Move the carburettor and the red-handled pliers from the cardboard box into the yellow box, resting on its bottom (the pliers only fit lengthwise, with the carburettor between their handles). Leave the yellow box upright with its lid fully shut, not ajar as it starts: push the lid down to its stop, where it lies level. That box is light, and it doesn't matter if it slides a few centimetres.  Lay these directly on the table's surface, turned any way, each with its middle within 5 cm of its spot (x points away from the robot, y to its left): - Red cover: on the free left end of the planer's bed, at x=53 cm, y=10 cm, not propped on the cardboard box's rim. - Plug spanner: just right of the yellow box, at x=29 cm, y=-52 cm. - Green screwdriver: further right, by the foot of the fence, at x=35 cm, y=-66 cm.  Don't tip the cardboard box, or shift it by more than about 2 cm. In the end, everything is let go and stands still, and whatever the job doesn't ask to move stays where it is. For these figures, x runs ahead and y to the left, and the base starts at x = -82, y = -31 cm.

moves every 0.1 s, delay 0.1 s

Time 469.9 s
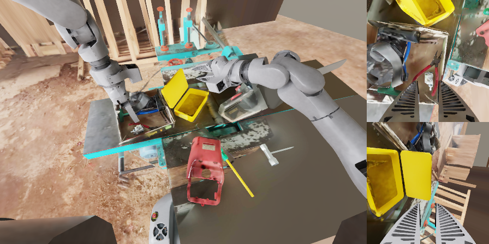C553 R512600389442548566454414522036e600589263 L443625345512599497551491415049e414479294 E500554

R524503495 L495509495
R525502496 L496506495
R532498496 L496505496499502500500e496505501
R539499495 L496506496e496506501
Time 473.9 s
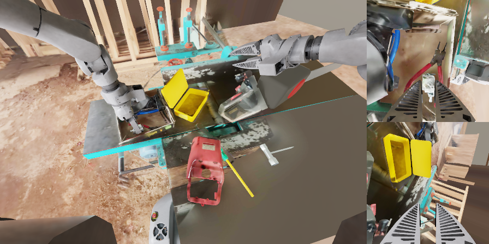C553 R546582387442548566454414522036e619573257 L443645343511599494548490413030e414492301 E500554

L502500499500499500473e495503498
L499501498500500500473
L499501498500500500473
L500493499
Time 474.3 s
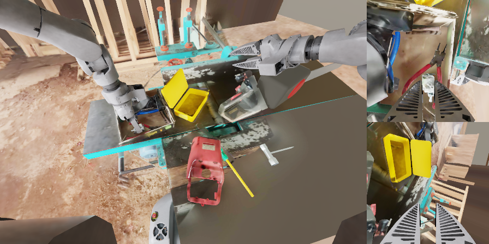C553 R546582387442548566454414522036e619573257 L443645343511599495548490413028e414492301 E500554

L501485499
L500474500
L499468499
L500478500
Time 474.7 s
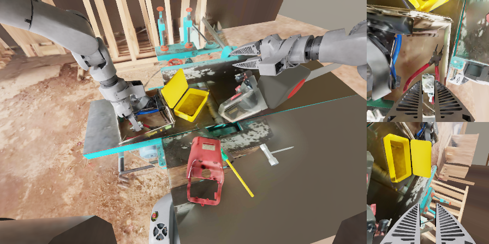C553 R546582387442548566454414522036e619573257 L443638343512599495548490413028e413489299 E500554

L500491500
L500498498
L500499498
L500499498
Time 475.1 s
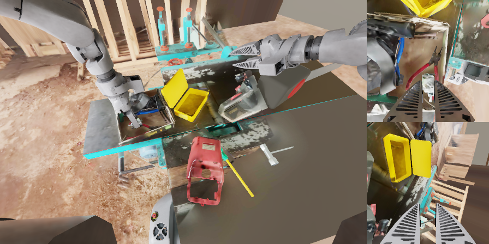C553 R546582387442548566454414522037e619573257 L443634343512599495548490413028e412486297 E500554

hold
hold
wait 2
L515495502500496500490
L528490505500493500490
